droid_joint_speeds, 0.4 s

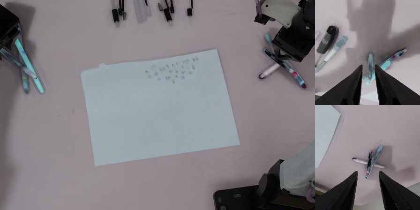R joints -18 105 70 -56 1 -64, 304 -407 80, -1 0 -100, 72 -69 -1, 45. L joints -19 126 90 -57 5 -63, 367 169 29, -9 -7 -99, 70 -72 -2, 26. Camera -1 2 851, 26 -15 -95, -14 -98 12

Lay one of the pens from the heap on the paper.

[0.00, 0.00, 0.00, 0.00, 0.00, 0.00, 0.50, 0.00, 0.03, -0.01, 0.04, 0.00, -0.01, 0.72]
